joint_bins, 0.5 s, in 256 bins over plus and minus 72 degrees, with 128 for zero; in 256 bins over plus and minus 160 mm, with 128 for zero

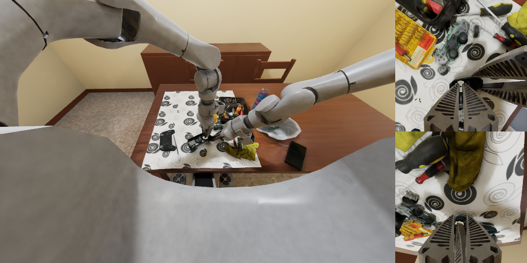R joints 28 -58 -150 -133 -98 18 13, 142 -61 30, 26 48 -84, -88 48 0, 31. L joints -19 6 124 -84 -126 59 14, 175 -16 25, -1 -1 -100, -86 -50 1, 7. Base. Head 0 51. Camera -238 25 560, 64 1 -77, 0 -100 -1

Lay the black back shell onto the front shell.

128 128 128 128 128 128 128 58 126 127 130 128 128 127 126 14 128 128 128 128 128
